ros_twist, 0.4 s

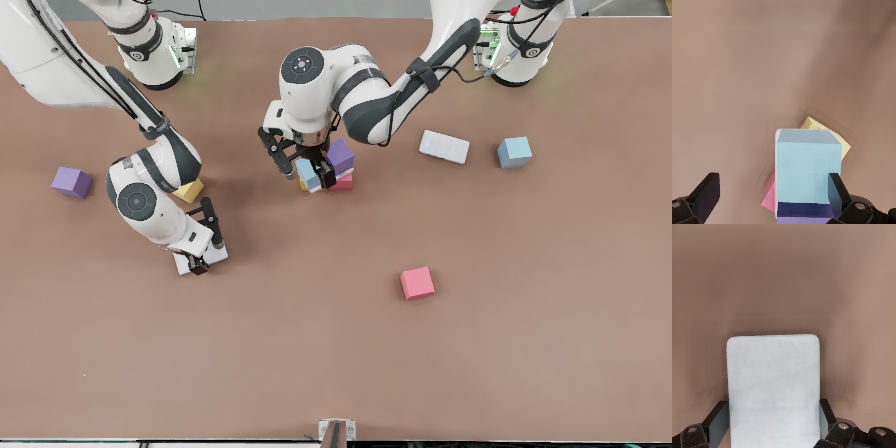R 571 -345 6, 0 0 -100, 93 37 0, 73. L 409 -40 155, 3 0 -100, -85 -52 -3, 86. Camera 856 27 1053, -33 -2 -94, 0 100 -2

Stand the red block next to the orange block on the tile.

right_twist: {linear: {x: -0.029, y: 0.044, z: 0.105}, angular: {x: -0.01, y: 0.01, z: -0.14}}
right_gripper: {position: 0.033}
left_twist: {linear: {x: 0.102, y: 0.096, z: -0.007}, angular: {x: 0.00, y: 0.01, z: -0.11}}
left_gripper: {position: 0.086}
